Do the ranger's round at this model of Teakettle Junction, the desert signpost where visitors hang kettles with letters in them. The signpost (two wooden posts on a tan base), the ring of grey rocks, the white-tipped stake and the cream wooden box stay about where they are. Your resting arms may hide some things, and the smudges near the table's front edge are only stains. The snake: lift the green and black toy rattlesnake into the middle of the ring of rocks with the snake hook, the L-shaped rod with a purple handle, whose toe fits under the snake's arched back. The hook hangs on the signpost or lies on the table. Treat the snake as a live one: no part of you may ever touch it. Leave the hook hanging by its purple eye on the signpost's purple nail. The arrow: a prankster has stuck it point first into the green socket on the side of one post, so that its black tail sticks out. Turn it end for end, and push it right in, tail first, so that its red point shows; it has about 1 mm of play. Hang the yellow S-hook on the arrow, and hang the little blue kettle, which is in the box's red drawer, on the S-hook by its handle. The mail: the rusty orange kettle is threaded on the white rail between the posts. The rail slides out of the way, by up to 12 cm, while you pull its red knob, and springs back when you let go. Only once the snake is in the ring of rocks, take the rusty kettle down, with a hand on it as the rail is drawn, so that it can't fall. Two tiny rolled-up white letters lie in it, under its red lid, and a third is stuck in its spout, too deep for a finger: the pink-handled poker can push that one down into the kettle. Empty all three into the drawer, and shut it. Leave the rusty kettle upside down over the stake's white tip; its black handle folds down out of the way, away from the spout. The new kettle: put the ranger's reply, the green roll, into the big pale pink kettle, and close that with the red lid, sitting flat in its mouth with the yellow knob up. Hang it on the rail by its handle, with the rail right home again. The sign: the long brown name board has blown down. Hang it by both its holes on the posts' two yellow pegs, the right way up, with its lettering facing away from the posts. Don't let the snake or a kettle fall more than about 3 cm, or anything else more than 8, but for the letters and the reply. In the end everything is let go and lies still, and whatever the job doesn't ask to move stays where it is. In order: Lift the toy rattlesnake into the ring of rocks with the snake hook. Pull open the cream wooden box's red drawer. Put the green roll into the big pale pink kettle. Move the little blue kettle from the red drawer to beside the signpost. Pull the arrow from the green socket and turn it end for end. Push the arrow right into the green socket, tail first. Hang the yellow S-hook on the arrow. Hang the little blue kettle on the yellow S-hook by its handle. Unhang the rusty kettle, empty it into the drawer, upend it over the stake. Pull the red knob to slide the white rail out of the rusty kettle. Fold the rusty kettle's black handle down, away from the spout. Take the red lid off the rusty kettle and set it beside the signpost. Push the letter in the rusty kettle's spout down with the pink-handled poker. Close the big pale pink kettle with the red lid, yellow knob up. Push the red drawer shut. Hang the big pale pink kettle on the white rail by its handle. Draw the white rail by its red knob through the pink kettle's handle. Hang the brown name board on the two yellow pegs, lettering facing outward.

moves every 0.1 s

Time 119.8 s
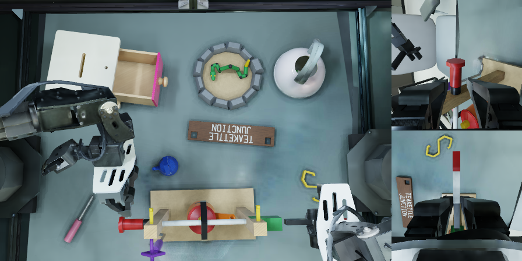C583 R555662225500600501500499600009 L469662232499564423500423436023

R495495499
R495495499
R496496499
R496496499
R495496500
R495496500
R496496499
R496496499
R496496499
R496496499
R494493498
R491491498
R490492498
R490494499
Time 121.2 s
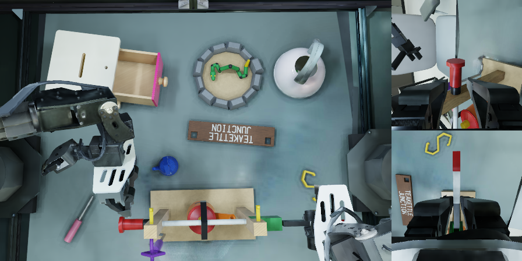C583 R553661224500600501500499600009 L469662232499564423500423436023

R490495500
R490495500
R490495499
R491496499
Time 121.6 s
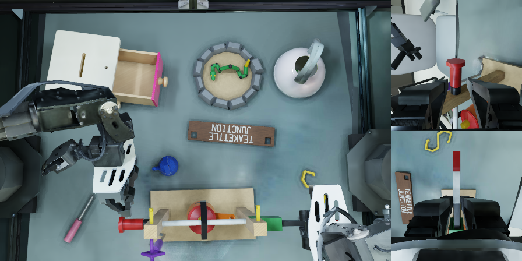C583 R551661225500600501500499600009 L469662232499564423500423436023

R492496499
R494496499
R495495499
R496495499
R496495499
R496495499
R496495499
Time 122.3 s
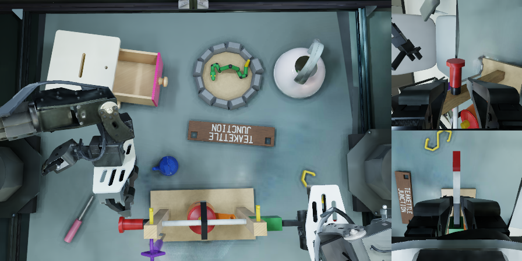C583 R550661225500600501500499600009 L469662232499564423500423436023

R496495499
R497497499
R497496499
R497496499
R497497499
R497496499
R497497500
R497496499
R497496499
R497496499
R497496500
R492496500
R490497500
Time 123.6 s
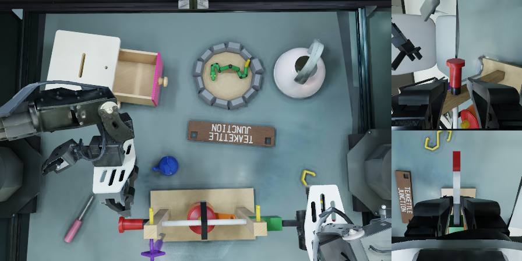C583 R550661225501600501500499600009 L469662232499564423500423436023

R488497500
R491497499
R491497500
R489497500
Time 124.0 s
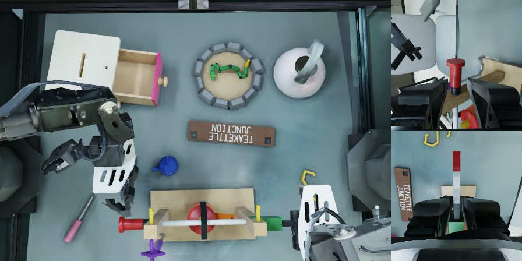C583 R547661225501600501500499600009 L469662232499564423500423436023

R489497499
R489496500
R492497500
R495497500
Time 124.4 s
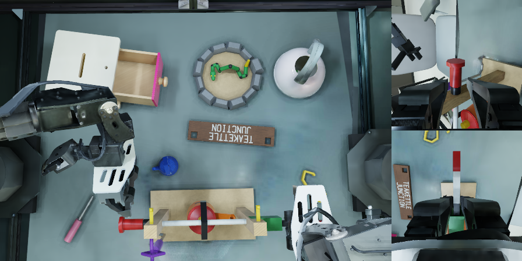C583 R545661225501600501500499600009 L469662232499564423500423436023

R496496499
R497497500
R497496500
R497496500
R498497500
R497496500
R497496500
R497496500
R498497500
R497497500
R497497500
R498497500
R498497500500501501514
R497496500500501501512
R498497500500500500509
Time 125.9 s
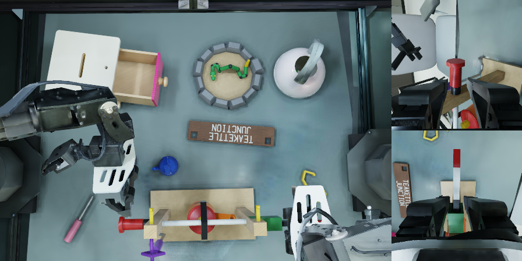C583 R544661224500600501500499600019 L469662232499564423500423436023

hold
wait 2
R507501501
R512501500
R516502500
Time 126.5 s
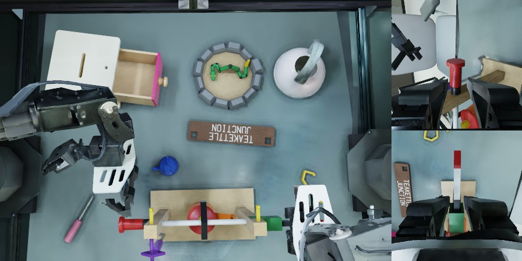C583 R545660225499600501501499600019 L469662232499564423500423436023

R513503501
R512504499
R512505499
R513505499
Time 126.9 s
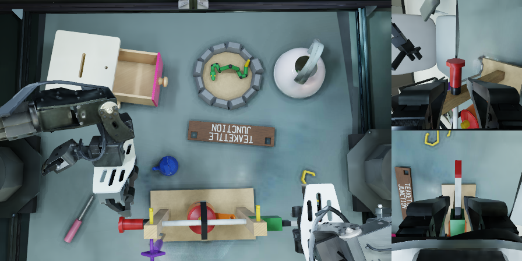C583 R547660225499600501501499600019 L469662232499564423500423436023

R514505499
R513504499
R511504499
R508504499
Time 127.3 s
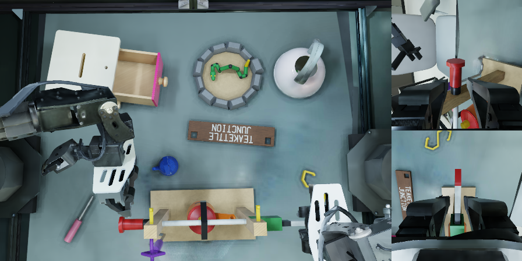C583 R550660225499600500501500600019 L469662232499564423500423436023

R506505499
R505505499
R505504499
R505504499
R505504499
R504504499
R504504499
R504504499
R504504499
R505504499
R505504499
R504504499
R504504499501499499480
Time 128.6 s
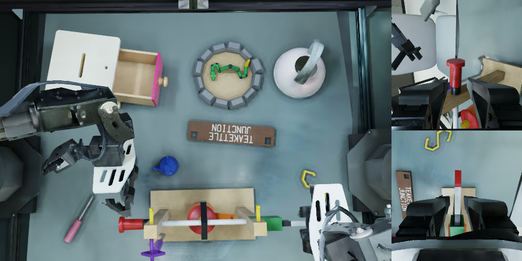C583 R551660225499600501501499600014 L469662232499564423500423436023

R504504499501499499480
R505505500501500498492
R504504500500500499492
R504504499500500499492
R504504499
R504504500
R504504499
R504504499
R499502500
R495499499
R491498499
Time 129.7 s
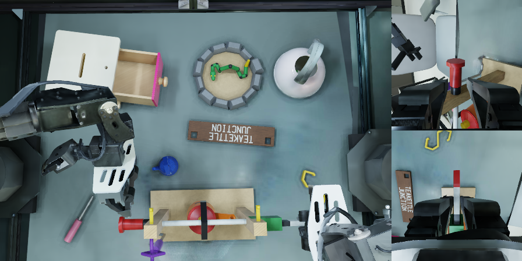C583 R550660225499600501500499600009 L469662232499564423500423436023

R489499499
R489499499
R493500500
R493499499
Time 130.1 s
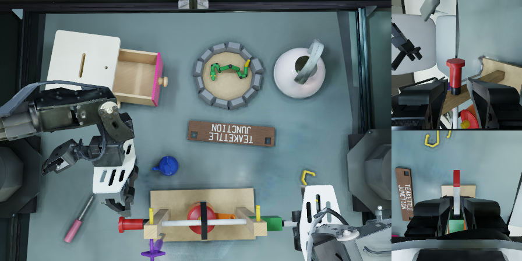C583 R547660225501600501501499600009 L469662232499564423500423436023

R491500500
R490500500
R490500500
R492500500
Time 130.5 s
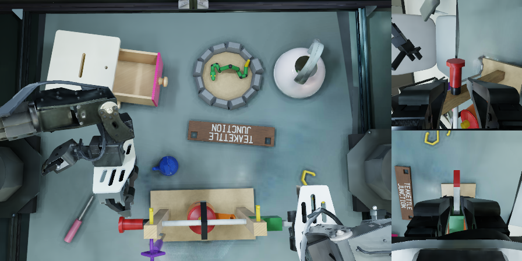C583 R546660225502600501500499600009 L469662232499564423500423436023

R494500499
R494500500
R495500499
R494500500
R494500500
R494500500
R495500499
R494500500
R495500499
R495500499
R495500499
R494500499
R494500500500500502540
R494500500500500502540
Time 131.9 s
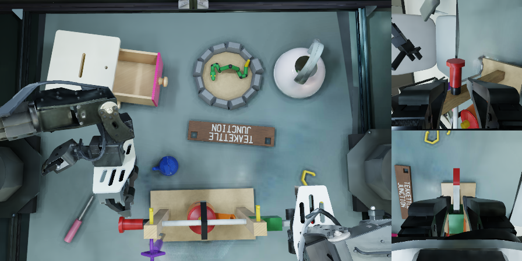C583 R545660224501600501500499600027 L469662232499564423500423436023

R496500499500500501533
R499500500500500500513
hold
hold
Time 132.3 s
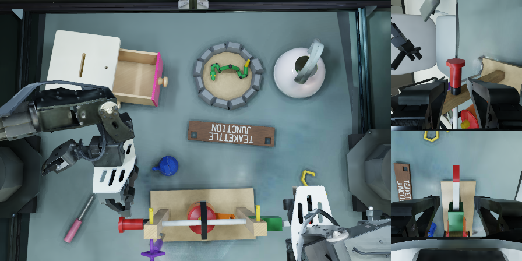C583 R544660224500600501500499600049 L469662232499564423500423436023

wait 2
R500488500
R500475500
R508478500500505501500
R517486501499510501500
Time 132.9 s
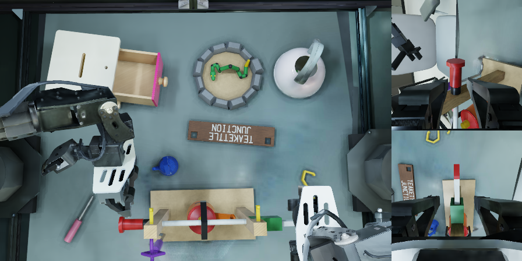C583 R545653225500600501504499600049 L469662232499564423500423436023

R529497499498513502500
R539507498498514501500
R543513496498513500500
R541521497498514499500
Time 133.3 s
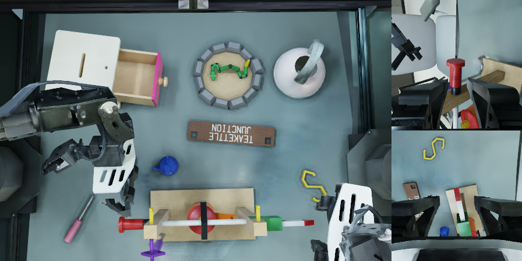C583 R556654225497600498523502597049 L469662232499564423500423436023

R539528498498515499500
R535529499499514499500
R531533502499515499500
R528537505499516499500
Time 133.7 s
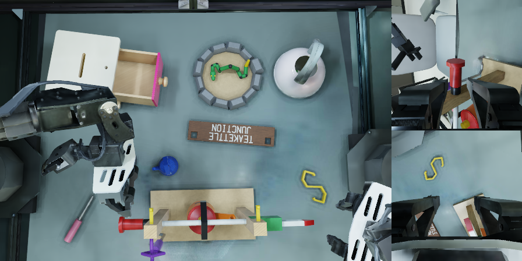C583 R567663225495600497542505591049 L469662232499564423500423436023

R523534506500514499500
R520535507500514499500
R519538509501516498500
R516534508501514498500
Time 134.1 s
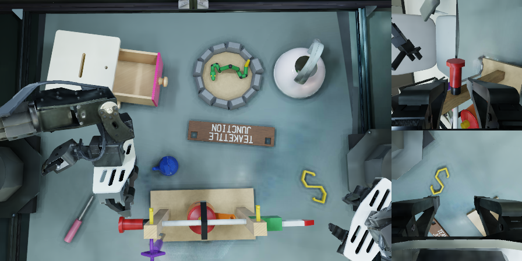C583 R573674227494600497558506581049 L469662232499564423500423436023

R514536509501515498500
R514540510501517498500
R511533509501514498500
R508533509501516497500
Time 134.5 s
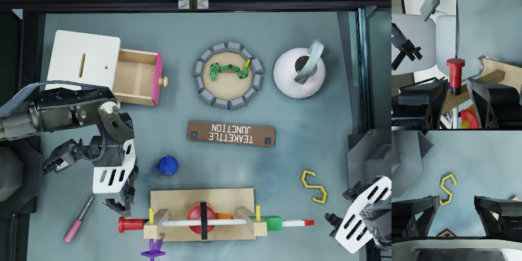C583 R576684229494600498572506569049 L469662232499564423500423436023

R506534510502518497500
R505528509502514497500
R503526507502513496500
R502526506501514495500
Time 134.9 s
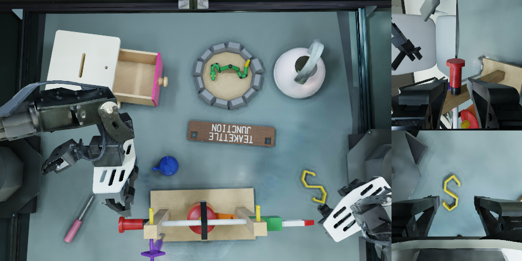C583 R575692232495600500584504555049 L469662232499564423500423436023

R502524506501514495500
R504521504501509496500
R506519502501504497500
R507518502501501497500
